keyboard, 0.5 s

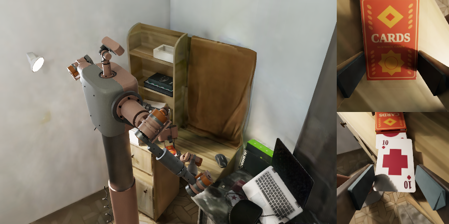R 64 1404 1465, -16 74 65, 97 -2 26, 54. L 9 1419 1618, 11 96 -25, -93 1 -36, 62. Camera 1438, 0 56 83, 100 0 0

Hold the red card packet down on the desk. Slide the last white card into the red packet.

R> a1 f1 w1 x4 L> x6
